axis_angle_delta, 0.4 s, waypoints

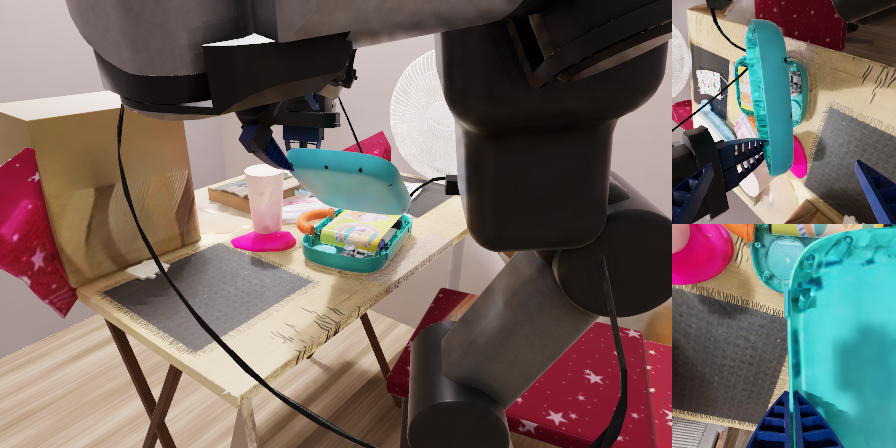R 280 -161 194, 1 12 -99, -98 21 1, 3. L 254 -21 303, -25 -58 -78, 20 75 -63, 102. Camera 109 638 459, 13 -91 -40, -99 -14 0

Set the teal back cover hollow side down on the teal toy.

right position: 0.1 -0.1 0.1; rotation: -0.03 -1.00 0.03 0.2; gripper: 0.0
left position: -0.2 -0.6 -0.6; rotation: 0.92 0.16 0.36 0.5; gripper: 7.2
